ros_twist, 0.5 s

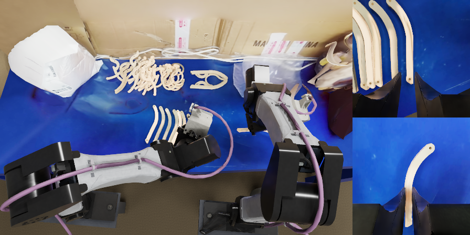R 267 -283 40, 3 -50 -87, -99 -15 5, 8. L 193 -76 34, 60 -24 -77, -33 -94 4, 19. Camera 11 -41 815, 33 2 -94, 8 -100 1

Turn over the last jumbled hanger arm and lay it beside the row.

right_twist: {linear: {x: -0.028, y: 0.142, z: 0.115}, angular: {x: 1.00, y: -1.04, z: -0.21}}
right_gripper: {position: 0.000}
left_twist: {linear: {x: 0.071, y: 0.040, z: 0.107}, angular: {x: -0.39, y: 1.03, z: 0.16}}
left_gripper: {position: 0.028}
